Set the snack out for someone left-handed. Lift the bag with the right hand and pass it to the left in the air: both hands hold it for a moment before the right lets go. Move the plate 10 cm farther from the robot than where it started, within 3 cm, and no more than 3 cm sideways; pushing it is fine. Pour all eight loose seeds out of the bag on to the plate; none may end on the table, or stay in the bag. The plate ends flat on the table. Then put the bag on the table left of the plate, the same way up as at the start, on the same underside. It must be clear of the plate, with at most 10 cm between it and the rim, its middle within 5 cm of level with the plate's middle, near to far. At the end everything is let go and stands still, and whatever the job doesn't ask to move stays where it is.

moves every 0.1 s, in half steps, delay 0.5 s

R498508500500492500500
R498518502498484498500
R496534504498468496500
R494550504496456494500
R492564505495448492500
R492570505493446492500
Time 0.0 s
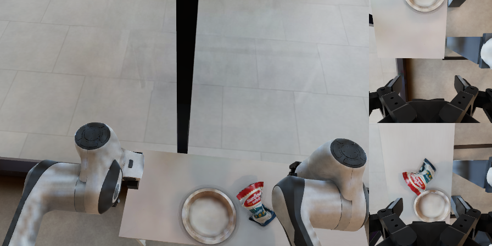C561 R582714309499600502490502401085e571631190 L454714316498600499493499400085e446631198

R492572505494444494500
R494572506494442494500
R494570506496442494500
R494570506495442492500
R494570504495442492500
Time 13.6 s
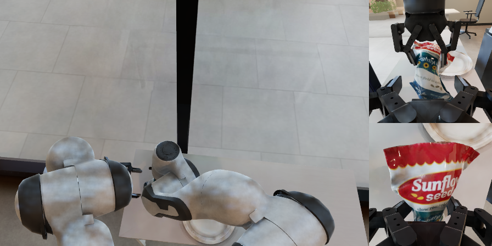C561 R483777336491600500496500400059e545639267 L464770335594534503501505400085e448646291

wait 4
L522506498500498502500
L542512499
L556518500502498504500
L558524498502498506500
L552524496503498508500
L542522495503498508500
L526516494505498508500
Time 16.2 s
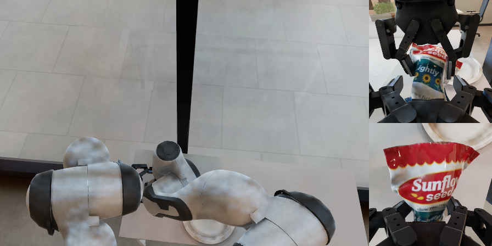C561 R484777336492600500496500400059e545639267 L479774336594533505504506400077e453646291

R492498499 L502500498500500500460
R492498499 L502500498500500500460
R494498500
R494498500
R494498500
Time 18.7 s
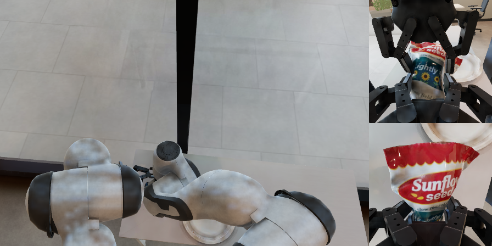C561 R484777335492600500496499400059e545639267 L479775336593536506504508400051e454645290

R534486501 L487500507500498500474
R536460501 L485500507500498500480
R549428490496494496500 L487500507500498500489
R562404473494484496500 L488500505
R578424448494470498500 L494500502
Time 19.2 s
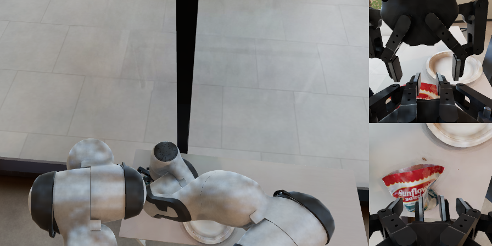C561 R481776335490599501498501400085e545639267 L481775335593536505503508400023e455645290

R591456427492458499500 L498502498
R599490410492450499500 L502502496
R603512402490446497500 L504502496
R601522402490444499500 L504502496
R599522404490444499500 L502502496
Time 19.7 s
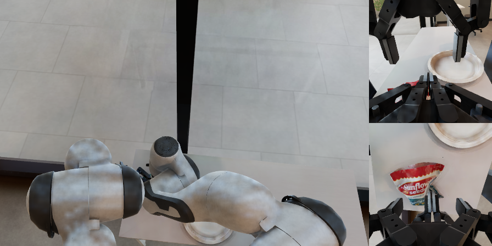C561 R481768336489599502500502400085e548636263 L480775336593536507504508400001e454645290

R597524408492444501500
R595526408492444501500
R593534409492444501500
R591542409494444502500
R575534432494460500500
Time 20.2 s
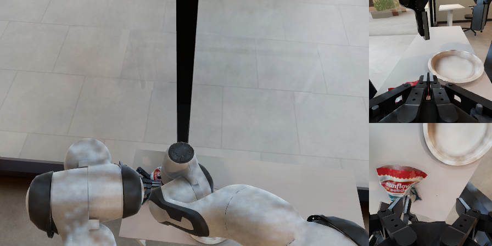C561 R491762323488599495533500406085e556629253 L479775336593536507504508400001e454645290

R571540436496462502500
R571546436496460502500
R564542445496468502500
R568552441496466500500
R567560439496462502500
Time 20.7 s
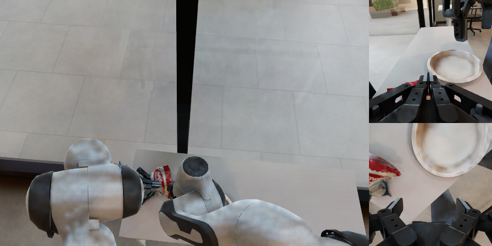C561 R502767309489599488563498423085e559626247 L479775336593536506504508400001e454645290

R564556443496466502500
R565566439494464502500
R567572437494462500500
R560568443494464500500
R561572439494462500500
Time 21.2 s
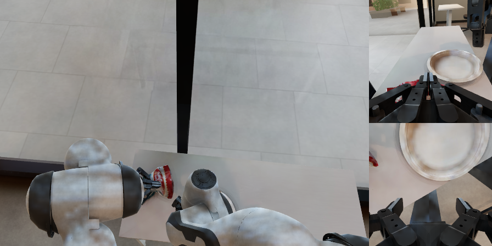C561 R509773300491598484579498439085e559626246 L479775336593536506504508400001e454645290

R561572439494462502500
R560568443494466500500
R558564445492468501500
R552558452492472501500
R547550458494476500500
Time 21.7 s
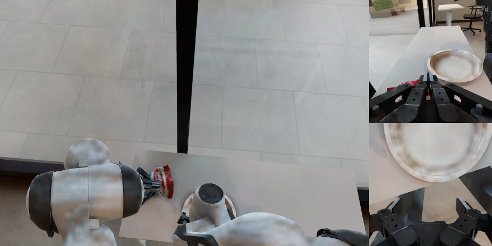C561 R515781291493598482591499458085e558627248 L479775336593536506504508400001e454645290

R543544463494480500500
R539538465494484500500
R536530471494488500500
R534526473496492498500
R534524475496492498500
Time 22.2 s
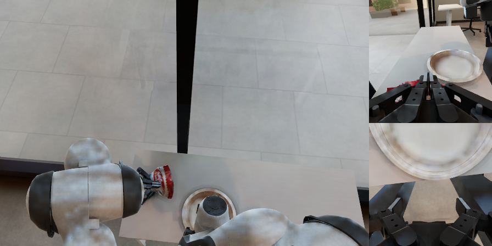C561 R522792282496598479598500480085e555630255 L479775336593536506504508400001e454645290

R534524473496492498500
R536526473496490498500
R534524473494490498500
R532522477494494498500
R531518482496496498500
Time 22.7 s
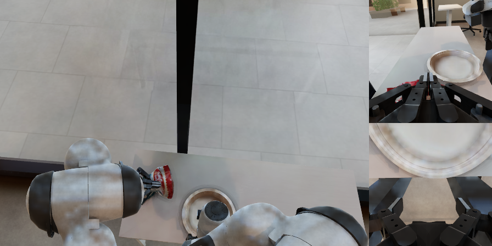C561 R524796279497598478599501488085e554632259 L479775336593536506504508400001e454645290

R529514484
R527512486
R527512484
R529510484
R525510486
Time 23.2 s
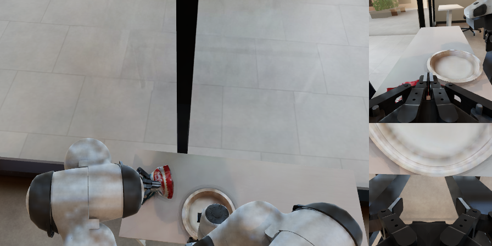C561 R525798277497597478600501492085e553633261 L479775336593536506504508400001e454645290

R517508491
R508504497
hold
hold
R498498502
